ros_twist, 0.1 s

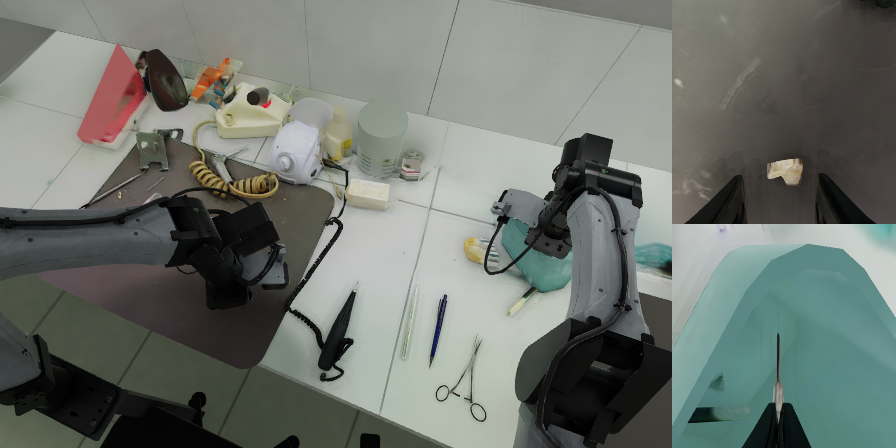R 553 -353 62, 25 -17 -95, 95 -15 27, 4. L 257 135 28, 2 -3 -100, -84 -55 -1, 36. Camera 101 -119 720, 45 18 -88, 38 -93 0

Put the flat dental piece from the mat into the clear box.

right_twist: {linear: {x: 0.000, y: 0.000, z: 0.000}, angular: {x: 0.00, y: 0.00, z: 0.00}}
right_gripper: {position: 0.000}
left_twist: {linear: {x: -0.010, y: 0.005, z: -0.022}, angular: {x: 0.04, y: 0.06, z: -0.03}}
left_gripper: {position: 0.037}
